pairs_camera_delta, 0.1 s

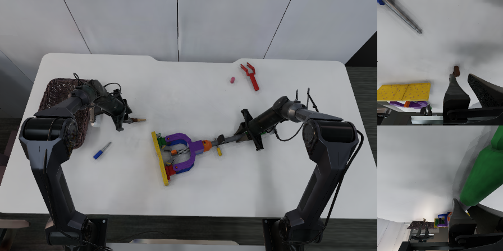R 197 47 953, -54 46 71, 27 89 -37, 21. L -235 -35 951, 31 33 89, -18 -90 40, 35. Camera 903, 3 -41 -91

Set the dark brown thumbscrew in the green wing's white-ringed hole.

R: position x=+0 y=+0 z=+0 rotation rx=-0.1 ry=+0.1 rz=+0.1 grip=-21 | L: position x=+2 y=+8 z=+13 rotation rx=+0.1 ry=+0.0 rz=+0.8
